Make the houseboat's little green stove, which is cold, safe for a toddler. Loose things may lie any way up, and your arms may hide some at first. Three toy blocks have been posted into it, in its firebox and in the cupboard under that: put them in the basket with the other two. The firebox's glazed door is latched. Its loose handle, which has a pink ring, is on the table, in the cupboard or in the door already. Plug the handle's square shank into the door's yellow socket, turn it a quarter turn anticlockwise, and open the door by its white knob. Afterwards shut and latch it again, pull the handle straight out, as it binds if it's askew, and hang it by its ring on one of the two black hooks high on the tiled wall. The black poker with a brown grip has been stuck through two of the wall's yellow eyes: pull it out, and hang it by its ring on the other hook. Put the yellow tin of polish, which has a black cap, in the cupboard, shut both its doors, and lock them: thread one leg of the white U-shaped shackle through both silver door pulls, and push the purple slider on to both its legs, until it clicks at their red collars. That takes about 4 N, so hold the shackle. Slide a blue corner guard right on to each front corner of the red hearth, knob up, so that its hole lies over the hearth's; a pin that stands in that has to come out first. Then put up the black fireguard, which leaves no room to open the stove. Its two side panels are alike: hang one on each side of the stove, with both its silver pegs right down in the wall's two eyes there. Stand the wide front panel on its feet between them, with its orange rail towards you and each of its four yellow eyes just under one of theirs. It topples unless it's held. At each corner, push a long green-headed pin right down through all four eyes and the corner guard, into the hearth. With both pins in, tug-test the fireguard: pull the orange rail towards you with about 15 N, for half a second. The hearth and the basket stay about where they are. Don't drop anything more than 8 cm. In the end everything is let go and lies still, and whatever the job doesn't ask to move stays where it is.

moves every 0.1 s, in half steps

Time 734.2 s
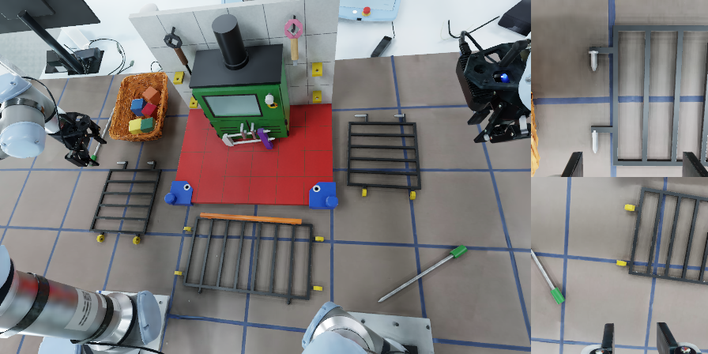C566 R579626320500600500496500600035 L334681356499600497493497400076

L538498437500502506500
L562496396501502510500
L582494363501502514500
L585496354501502516500
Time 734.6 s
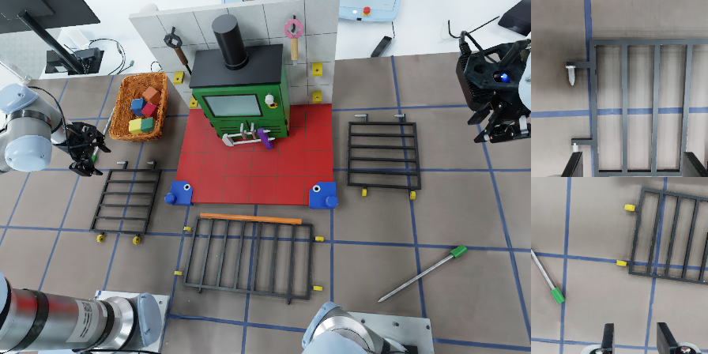C566 R579626320500600500496500600035 L340681345496600497492497400076

L585496356501502516500
L561498394501500512500
L540498429502500508500
L522498461
